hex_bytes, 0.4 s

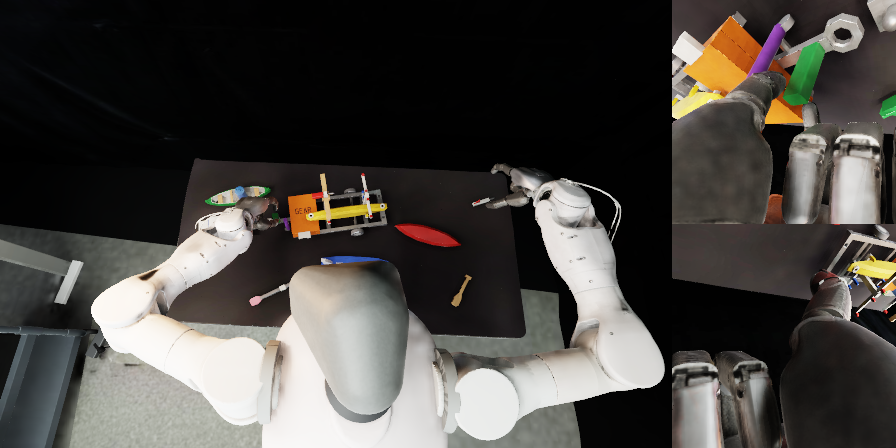R 465 904 424, -29 95 9, -30 0 -96, 94, tips -56 -47 194, -56 -158 197, -20 -80 98, 0 -81 92, 18 -88 81. L -197 1067 411, 34 94 5, -19 2 98, 28, tips -42 79 190, -40 119 196, -16 79 100, 3 80 94, 21 85 83. Camera 1156, 0 94 34, 100 0 0

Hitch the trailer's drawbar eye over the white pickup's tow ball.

80080080080080080000080080080080080080080080080080080080080080080082D80389580780180FFFF82B8547DC82878A7D1800800800800800800800800800
